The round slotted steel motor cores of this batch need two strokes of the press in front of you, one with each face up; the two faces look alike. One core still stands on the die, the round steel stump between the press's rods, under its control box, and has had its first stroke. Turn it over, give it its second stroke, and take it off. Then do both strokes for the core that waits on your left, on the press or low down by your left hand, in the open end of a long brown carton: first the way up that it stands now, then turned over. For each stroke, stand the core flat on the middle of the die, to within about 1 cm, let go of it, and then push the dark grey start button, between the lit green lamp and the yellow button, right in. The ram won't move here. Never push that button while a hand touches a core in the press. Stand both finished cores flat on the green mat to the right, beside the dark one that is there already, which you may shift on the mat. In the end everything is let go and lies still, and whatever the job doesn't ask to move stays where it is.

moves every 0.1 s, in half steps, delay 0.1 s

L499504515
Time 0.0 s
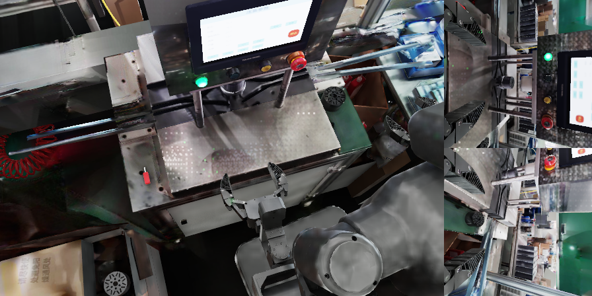C567 R622708369450526583586499552106e685656245 L517707327476524594597500525105e554658192

L498510531504500501500
L498514554508502501500e440562521
L497520567508502501500e424574530
L504516561506504502500
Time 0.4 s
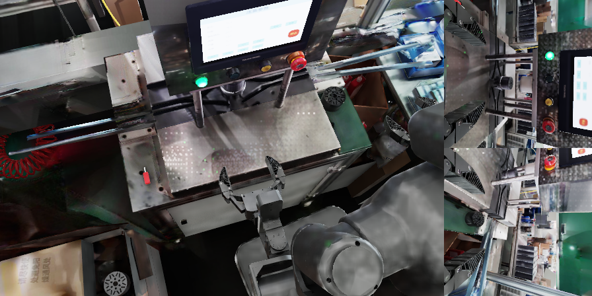C567 R622708369450526583586499552106e685656245 L516710334476521595597500525105e549666195

L502516560506502500500
L498518565508502501500e462566548
L497520573508502501500e457568555
L502512549
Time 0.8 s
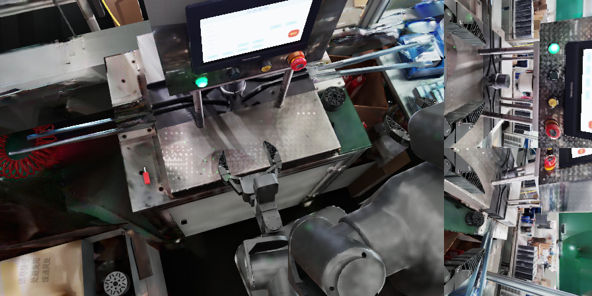C567 R622708369450526583586499552106e685656245 L516713344477517596597499524105e542678202

L500512549506502502500
L498518559506502502500
L498520571508502501500e475554563
L500510547e473532541
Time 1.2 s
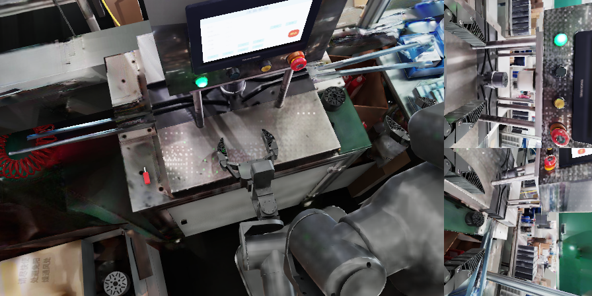C567 R622708369450526583586499552106e685656245 L515717357478513597598500522105e537688212

L500512549506502502500
L499518561506502502500
L499520574508502501500
L500510547506502500500
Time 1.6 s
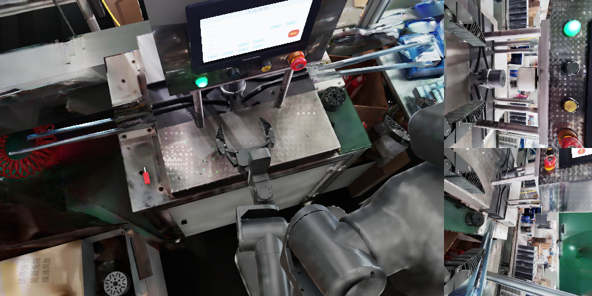C567 R622708369450526583586499552106e685656245 L514721368479509597598500521105e534695223

L500512547504502499500e475520546
L500518559506502502500e472524560
L499518568508502503500
L500512547
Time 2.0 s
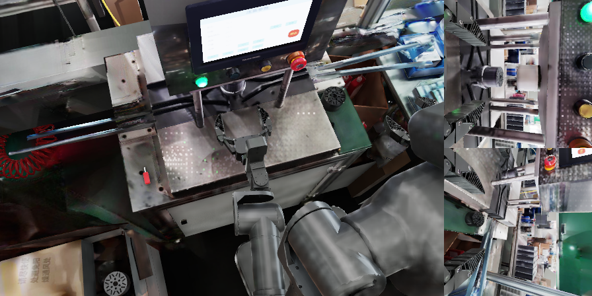C567 R622708369450526583586499552106e685656245 L514723377480506598598500520105e531700232

L501510539504502501500
L503508535e478508539
L501510532504502499500e475506536
L503506527
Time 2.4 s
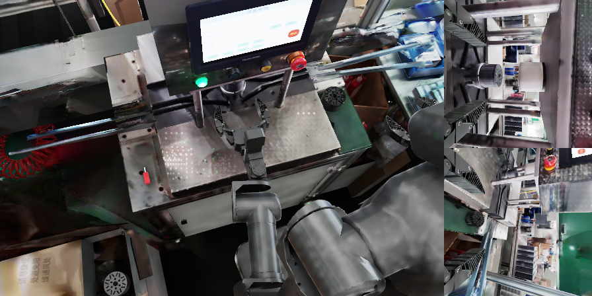C567 R622708369450526583586499552106e685656245 L513726386480502598598500520105e529703242

L501508522
L502504518
L503502516502500501500
L503504516e480500521
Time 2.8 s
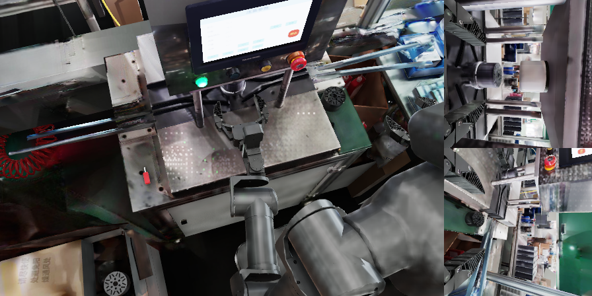C567 R622708369450526583586499552106e685656245 L513727390481501598598500519105e528704246

L503504516e476498521
L504502514502502501500
L504500508
L503502503
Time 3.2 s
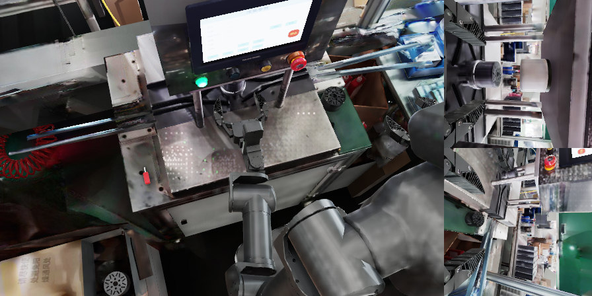C567 R622708369450526583586499552106e685656245 L513728393481500598598500519105e525704249

hold
hold
hold
hold
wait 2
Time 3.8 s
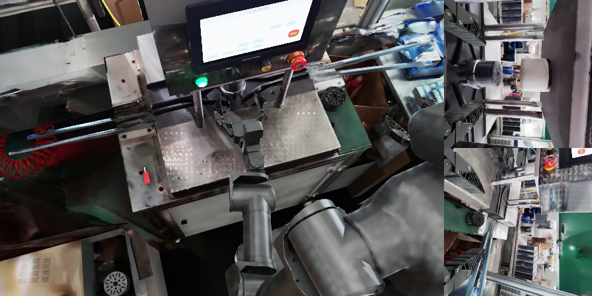C567 R622708369450526583586499552106e685656245 L513728393481500598598500519105e525704250

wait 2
L497504516
L495506532
L491508554
L489512566
L490508552e484498558
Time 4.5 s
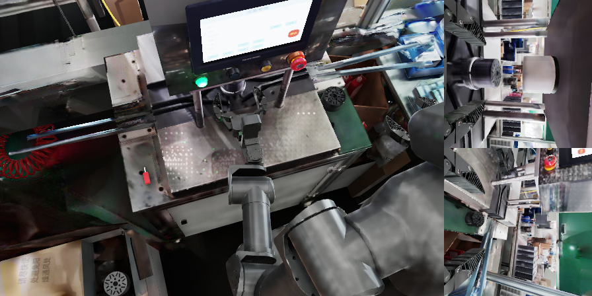C567 R622708369450526583586499552106e685656245 L512730401481500598598499519105e526705257

L492506546e481494555
L493510550
L494506540502500501483
L495500521502500501483
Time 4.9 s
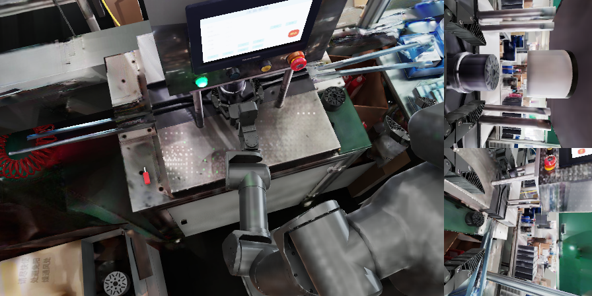C567 R622708369450526583586499552106e685656245 L511732410481499598598499519104e524705268

L497502508499500502460e484494509
L499500502499500502465e484496503
L500500500499500502476
L500500500500500500487
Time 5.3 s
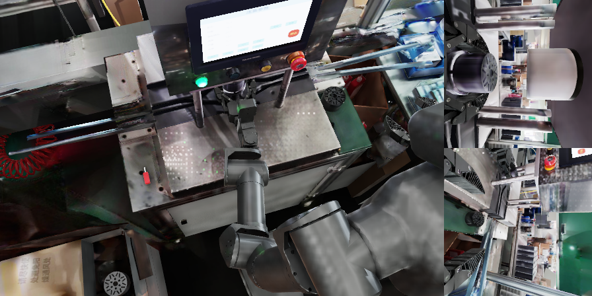C567 R622708369450526583586499552106e685656245 L510732412481499598598500519074e523704271

L500500500500500500487
L500500500500500500487
L499476504504500501490
L499450508506500502490
L504448478506500500490
L510448448508500501490
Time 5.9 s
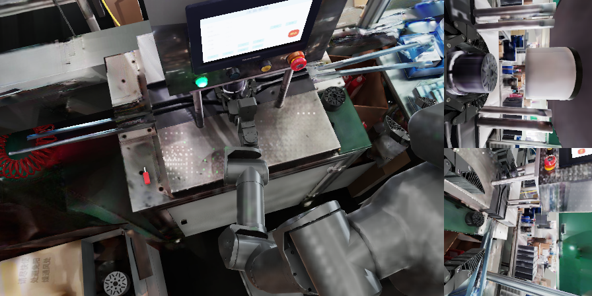C567 R622708369450526583586499552106e685656245 L511730412481500598598500519074e522704269

L506470458506500500490
L505474457506500502490e481494457
L505464444507498505490e477490445
L511464432505500504490
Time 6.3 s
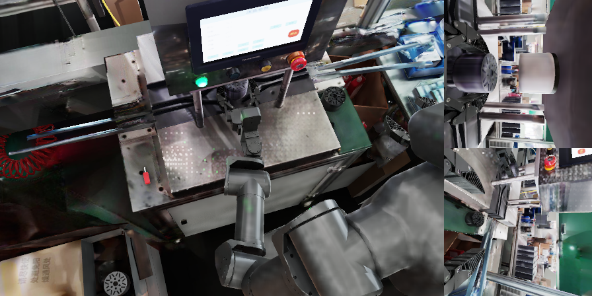C567 R622708369450526583586499552106e685656245 L512727402481499598598501519074e519703259

L515472457
L511474457503500510490
L507474443502500518490
L512478430501502522490
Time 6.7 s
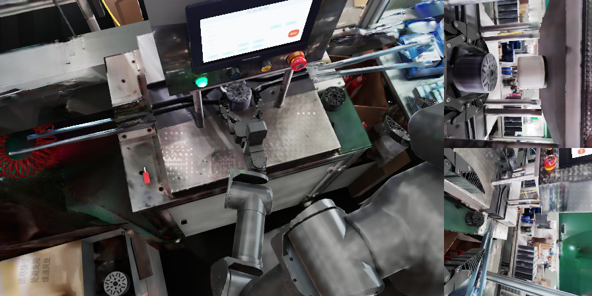C567 R622708369450526583586499552106e685656245 L514726390481499598598506519074e516701248

L509480457502500513490
L508480458502500518490e497486461
L509480444501500528490
L503484450500500523490
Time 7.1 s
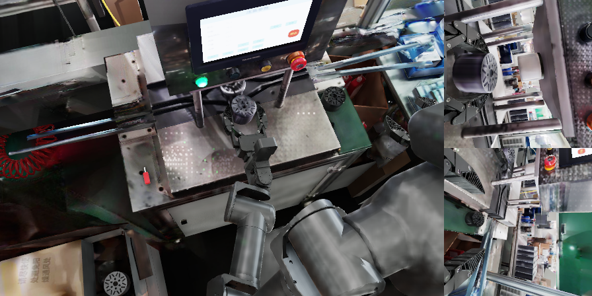C567 R622708369450526583586499552106e685656245 L517726379482499598596520518074e513697239

L503486450498500523490
L504480442500498530490
L504482453500500523490
L505486457499500521490
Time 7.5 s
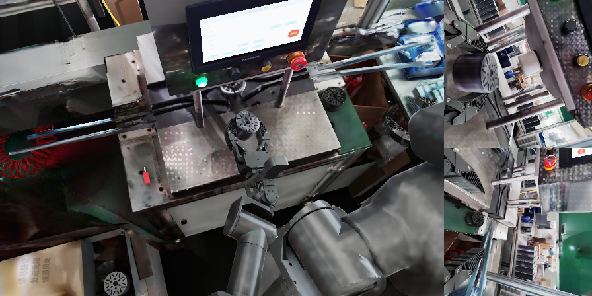C567 R622708369450526583586499552106e685656245 L518728367482500598591538517074e510692230

L502480458501498522490
L506482460502500520490
L504482472503500516490
L501482479502500513490
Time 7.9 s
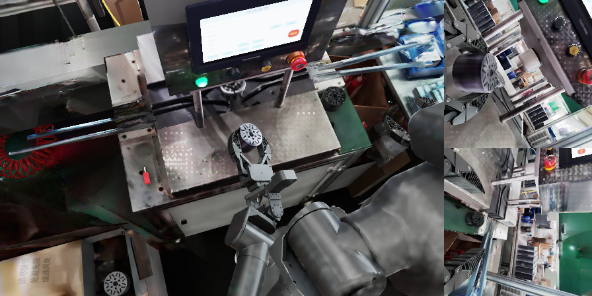C567 R622708369450526583586499552106e685656245 L519729358482501598585551515074e508687225

L500480483502500511490
L499478485505500510490
L500478489506500508490e505494487
L499480491504500508490e505494487
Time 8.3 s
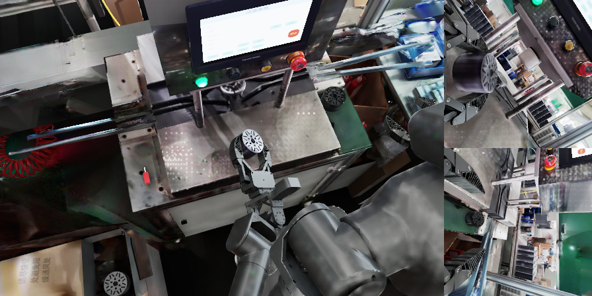C567 R622708369450526583586499552106e685656245 L520729354482501598581557514074e507685222

L499480491504498508490
L499480491504498508490
L499478496504500506490
L497478501505500504490
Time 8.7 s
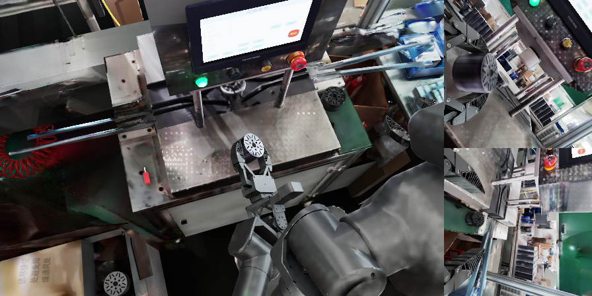C567 R622708369450526583586499552106e685656245 L521730351482502598578561513074e508684220

L496476505506500502490
L495476507506500502490
L495476507506500502490
L497478508506500502490
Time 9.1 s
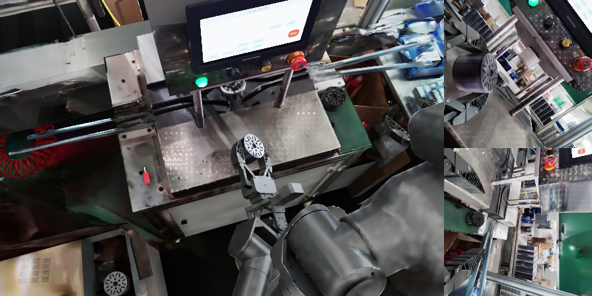C567 R622708369450526583586499552106e685656245 L520730351482502598578561513074e507683219

L498478506506500500490
L498478506506500500490
L498480506506500500490
L496480505
L495480507
L497480508506498502490
L497478508506498502490
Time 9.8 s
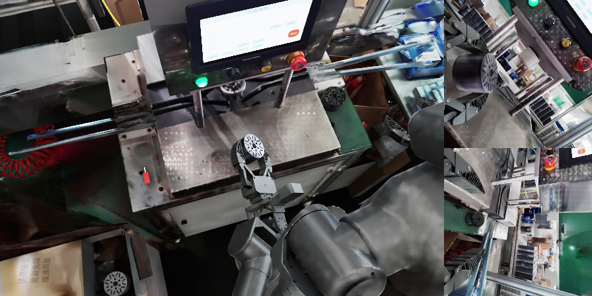C567 R622708369450526583586499552106e685656245 L520730351482502598578561513074e507683219

L498478506506500502490
L500476506506500500490
L498478506506500500490
L500478506506500500490
L498478506506500500490
L498466506503500516490
L498452506499500532490
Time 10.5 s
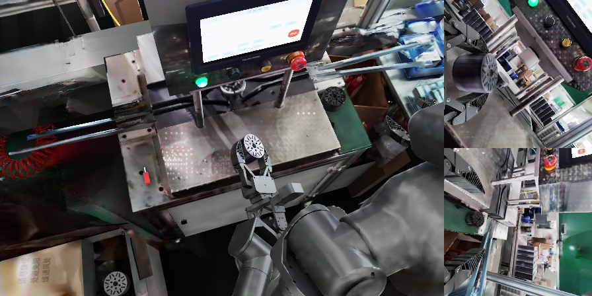C567 R622708369450526583586499552106e685656245 L520729351482502598576563513074e507683219

L499454508494502570490
L499468508488502600490
L502478505485500607490
L506476506485502607490
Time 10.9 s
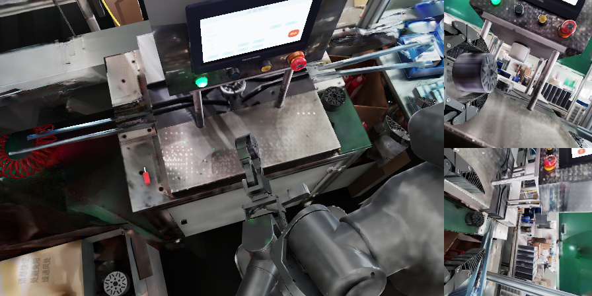C567 R622708369450526583586499552106e685656245 L519727351482503598531595503074e506682220

L504476508487502610490
L502484507487502602490e506518519
L501484504493500568490e509512510
L497482503493500568490
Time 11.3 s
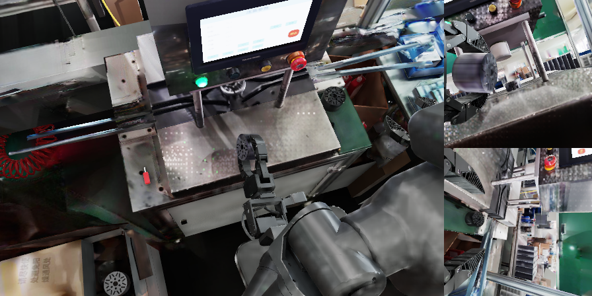C567 R622708369450526583586499552106e685656245 L520726351483503598466594491074e506685223

L494478504497500552490
L496478505495500568490
L496480505490500594490
L494478506494502570490
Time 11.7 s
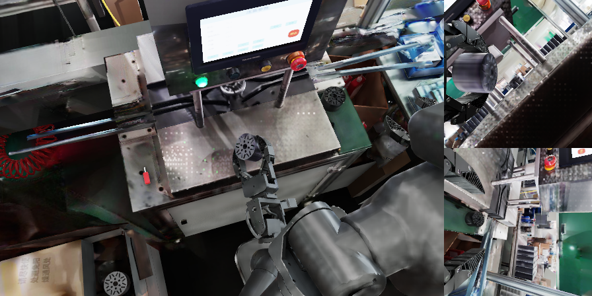C567 R622708369450526583586499552106e685656245 L521726351482504598431570484074e506686224

L485478507494500572490
L492492510496500564490e503502499
L490508511503500546490e520516503
L488524509503498533490
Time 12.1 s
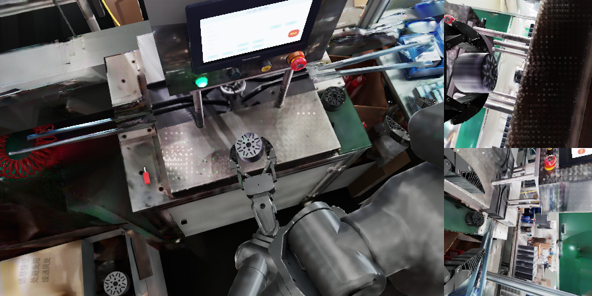C567 R622708369450526583586499552106e685656245 L521728351482502598404520482074e504685225

L490524509501500532490
L490520511503500522490
L492518510504500512490
L495506509507500505490
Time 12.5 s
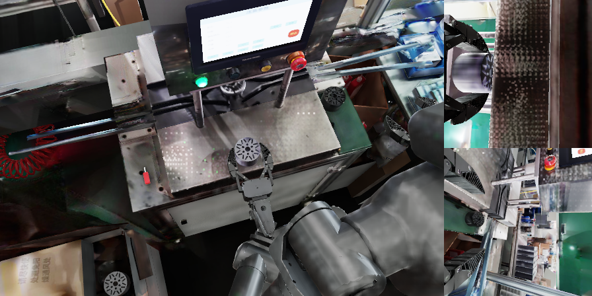C567 R622708369450526583586499552106e685656245 L520737351482501598402501482074e508689227

L499494508508500501490
L502490507506502500490
L504490506
L501490504
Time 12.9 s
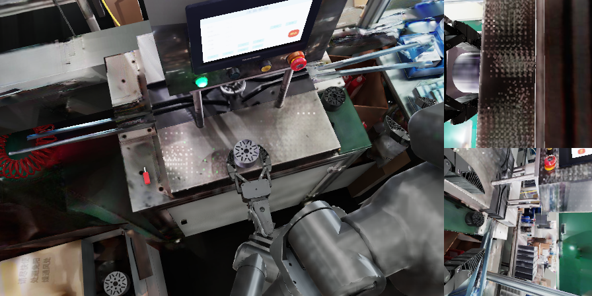C567 R622708369450526583586499552106e685656245 L519741351482501598402500482074e510691229

L501492504504500499490
L503492503e488498509
L502496501501500498490e487498508
L503500499
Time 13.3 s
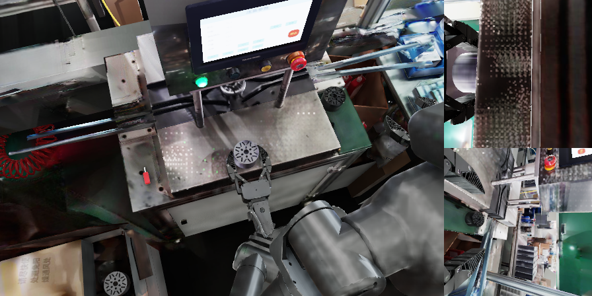C567 R622708369450526583586499552106e685656245 L519741351481500598402500481074e510692230

L503500499500502500515
L503500499500502500515
L502500501500500500513
L502498501500500500506
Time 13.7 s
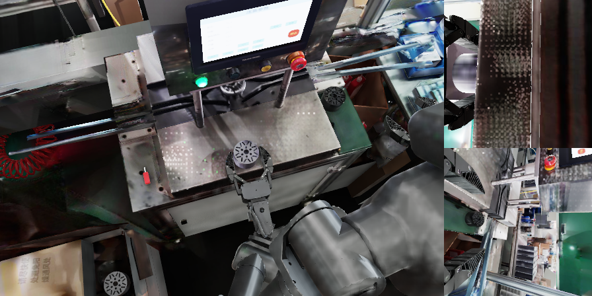C567 R622708369450526583586499552106e685656245 L519742351482501598402501482085e509692230

hold
hold
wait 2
L500500500486500497500
L500500500470500496500
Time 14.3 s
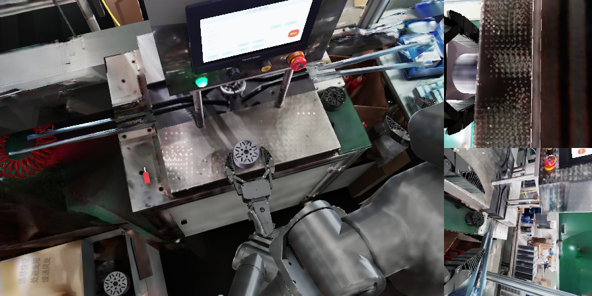C567 R622708369450526583586499552106e685656245 L519742351481503598402501481089e508690230

L504492499464502494500
L506488502467502492500
L505488504467500492500
L503488503467500492500
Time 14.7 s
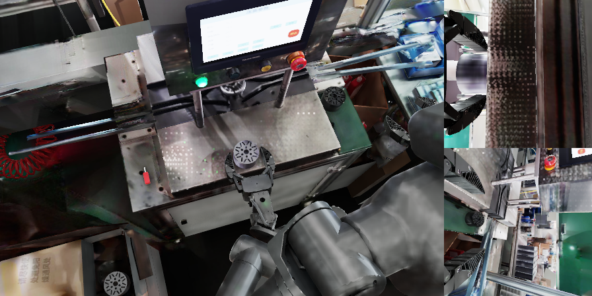C567 R622708369450526583586499552106e685656245 L520743351482529594402500481089e497681227

L502484505470502494500
L500486506472502494500
L499488508486500497500
L499486510
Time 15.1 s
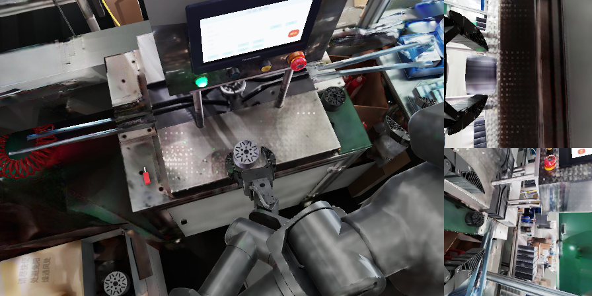C567 R622708369450526583586499552106e685656245 L520743350484550585402501481089e490675230

L499496504
L499498504
L499498504
L499498504
L497498501
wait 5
L496498499
L494498494
L496500494499502502472
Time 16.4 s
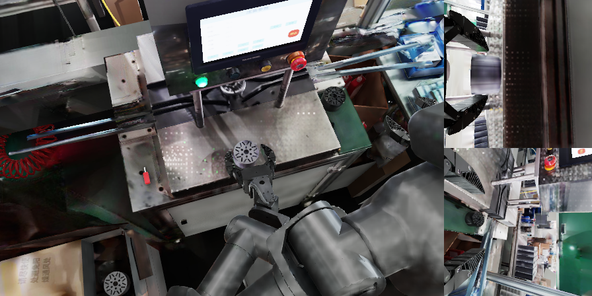C567 R622708369450526583586499552106e685656245 L520742351484550585402500481089e489675230

L499500497499502502472
L502500501500500500477
L499500502500500500487
L499500502500500500487
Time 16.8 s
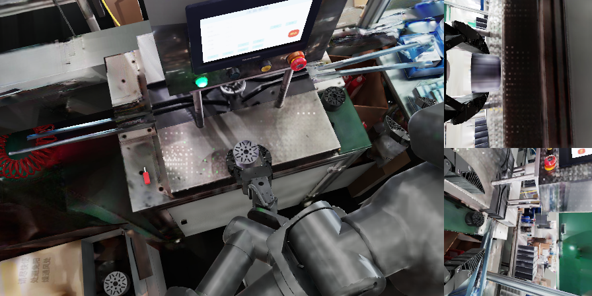C567 R622708369450526583586499552106e685656245 L519742350484550585402500482074e488673230

L499500502500500500487
L500466506504500501490
L499432510506500500490
L497410537508500501490
L495408562508500501490
L492426578508500501490
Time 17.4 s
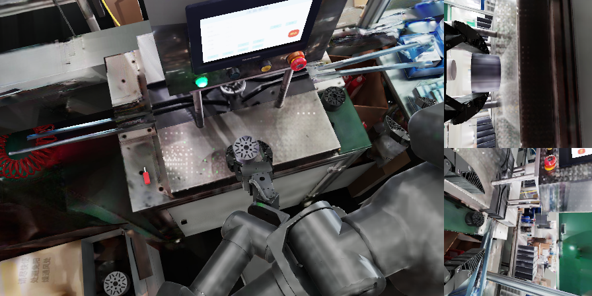C567 R622708369450526583586499552106e685656245 L519734352484551584402499482074e486671232

L491440586509500499490
L491454580509500499490
L488466581508500501490
L490474583506498502490
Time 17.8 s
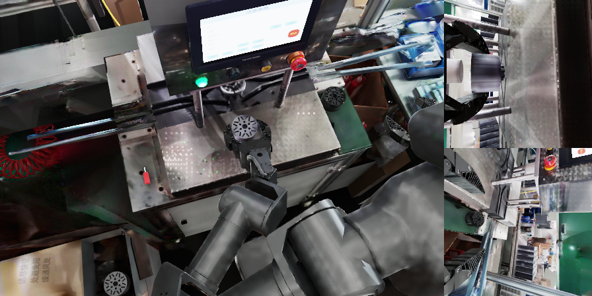C567 R622708369450526583586499552106e685656245 L518727364485550585402500482074e486676238

L492478582
L492480582506500500490
L490482583506500500490
L491482580e524532559
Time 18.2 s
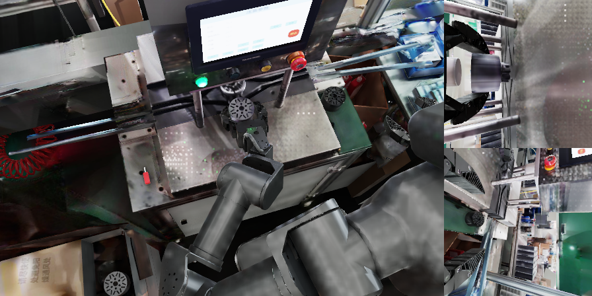C567 R622708369450526583586499552106e685656245 L516726378484550585402499482074e489684249

L490482581
L486484582
L480482580506498500490
L487486578
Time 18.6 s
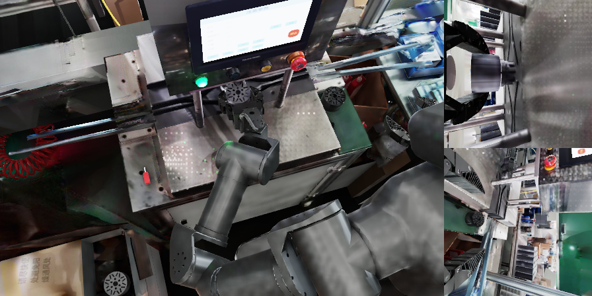C567 R622708369450526583586499552106e685656245 L514728394484550585402499482074e494689262

L488488574
L487484566
L490484554
L492484546
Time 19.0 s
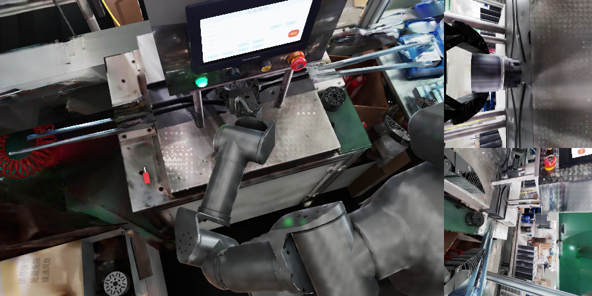C567 R622708369450526583586499552106e685656245 L512729405484550585402500481074e497691271

L496482537
L500484523
L501488515
L503492510
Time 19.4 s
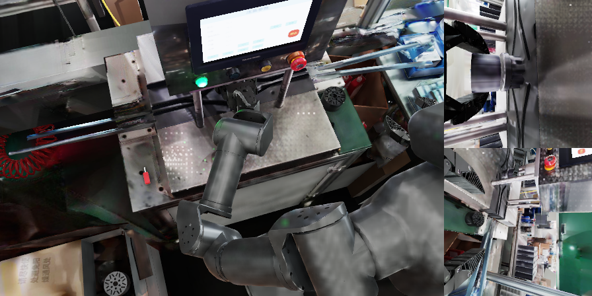C567 R622708369450526583586499552106e685656245 L510730410483550585402499481074e498691276

L501492509
L502494507503500499490
L502494505
L503496503501500498490
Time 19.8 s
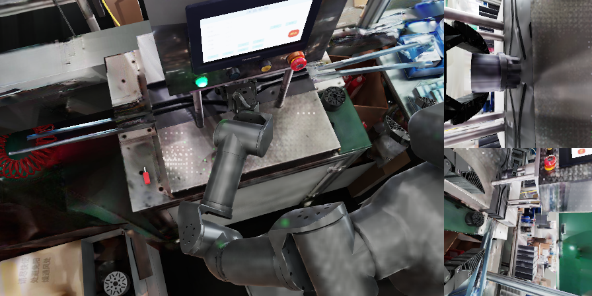C567 R622708369450526583586499552106e685656245 L510732410484550585402499481074e498691276

L504500501498500499490
L503500503
L503500503
hold
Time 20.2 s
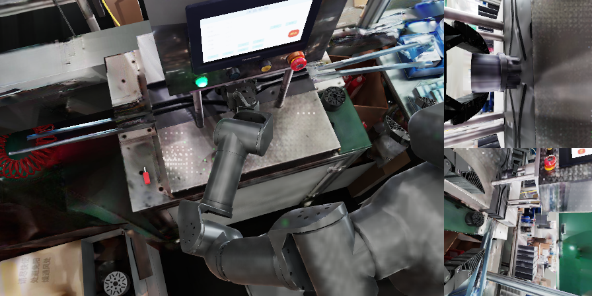C567 R622708369450526583586499552106e685656245 L510732410484550585402500481074e498691276

hold
hold
L502498501500500500515
L502498501500500500515
L502500501500500500513
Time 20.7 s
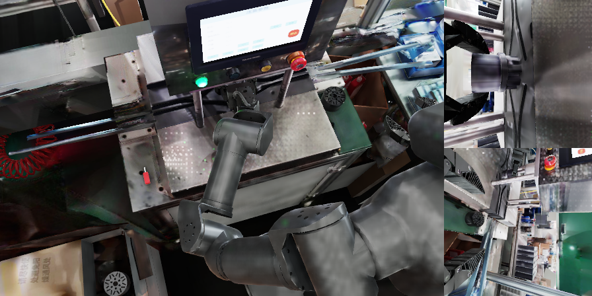C567 R622708369450526583586499552106e685656245 L510732411484550585402500481075e499691276

L503502499500500500506
hold
hold
hold
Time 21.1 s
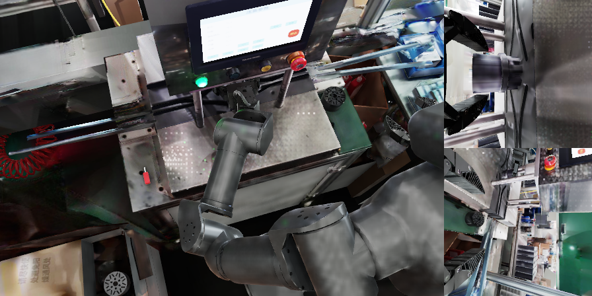C567 R622708369450526583586499552106e685656245 L511731411484550585402500481089e499691277

hold
L504500482500500500517
L508496467500500500517
L509492444501500498514
L509486433501500498506
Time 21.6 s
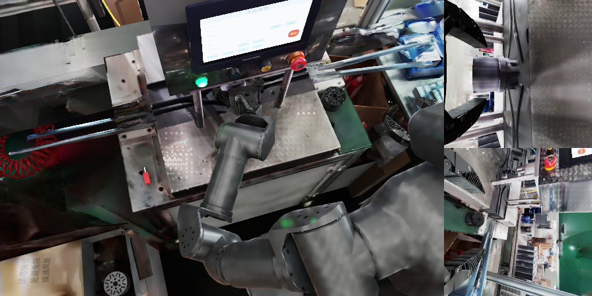C567 R622708369450526583586499552106e685656245 L512731406484550585402500481102e498691272

L509490439
L507478443505500498460
L506468441512498496460
L504466434512496496460
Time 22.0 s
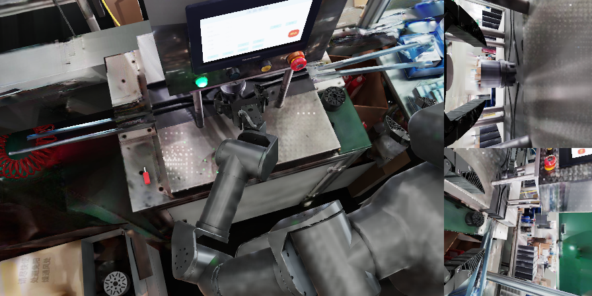C567 R622708369450526583586499552106e685656245 L514727394484548586402502481095e494690261

L503480455505498498460
L500458451515496495460
L498428434527492488460
L503422414528492487460
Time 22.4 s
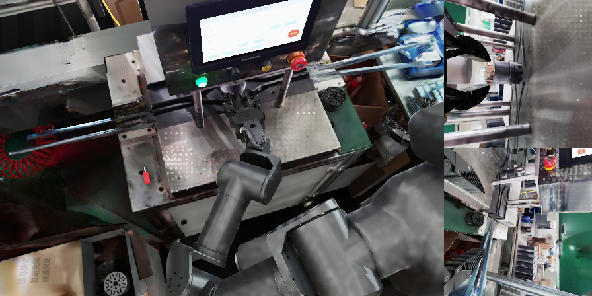C567 R622708369450526583586499552106e685656245 L514718384483538591403508479040e492686248

L503424414528492487468
L501422424531492485481
L501424430529494483495
L497428454528496480500
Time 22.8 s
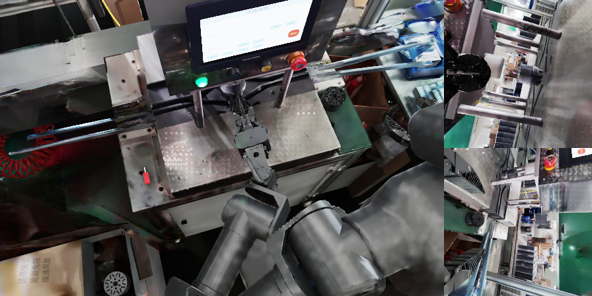C567 R622708369450526583586499552106e685656245 L515701368481519596406523476000e491678231

L493432476529496478500
L488434498530496477500e531518479
L487436508528496476500e536530489
L483440513526496475500
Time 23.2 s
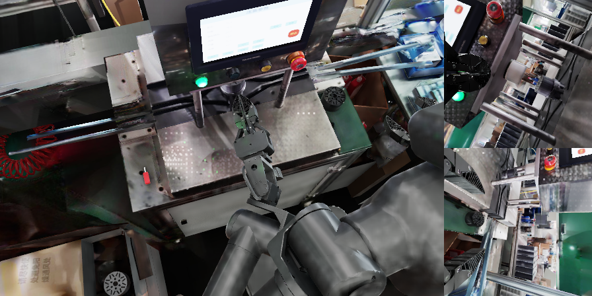C567 R622708369450526583586499552106e685656245 L514687364480502598412543481000e494677225

L485438514528498476500
L487448512524498481500
L490462509518498485500
L496482505519506445500
